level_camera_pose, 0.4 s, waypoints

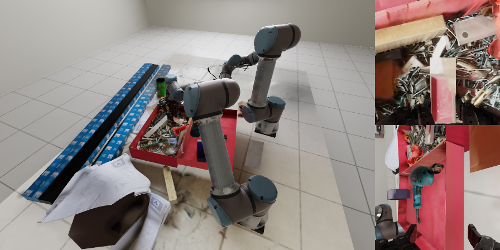R 237 734 1073, -22 55 -81, 21 84 51, 81. L -100 814 996, 0 100 -1, -49 -1 -87, 40. Camera 872, 0 66 75, 100 0 0
R559683518478555419521584551081 L475704499500600499451499413040

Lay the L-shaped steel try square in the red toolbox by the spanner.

R559683518478554419521584550082 L475705499500600499451499413058
